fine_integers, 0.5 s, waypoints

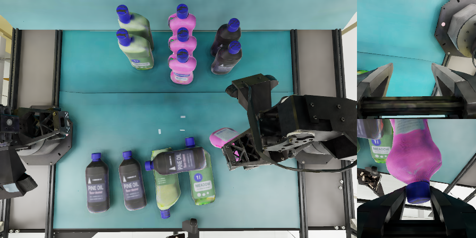R -47 -168 267, -31 -11 -94, 28 -96 2, 28. L 14 293 243, 0 0 -100, -15 99 0, 55. Camera -2 3 701, 8 -1 -100, 0 -100 1
-4683,-16815,26699,29999,4304,-5042,2803,1397,29317,24262,2434,-31280,-45,5453

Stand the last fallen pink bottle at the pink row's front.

4331,-7096,29852,30597,351,-6932,0,1379,29323,24280,2435,-31287,-28,5526
